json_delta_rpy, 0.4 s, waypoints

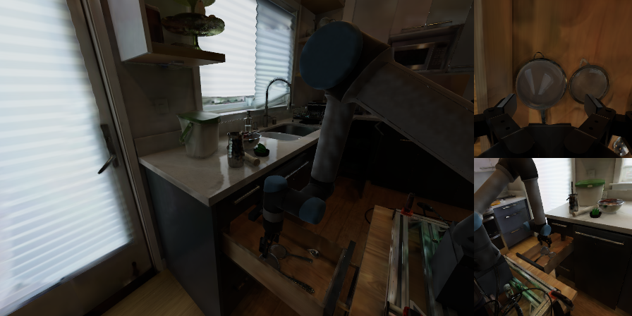R 489 116 -229, 0 1 -100, 8 -100 -1, 85. Camera 231 582 351, 63 -69 -36, -74 -67 -2

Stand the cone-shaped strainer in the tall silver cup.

{"arm": {"position": {"x": 0.1, "y": -2.6, "z": -21.4}, "rotation": {"roll": -0.1, "pitch": 0.1, "yaw": 0.0}, "grip": 0.99}}
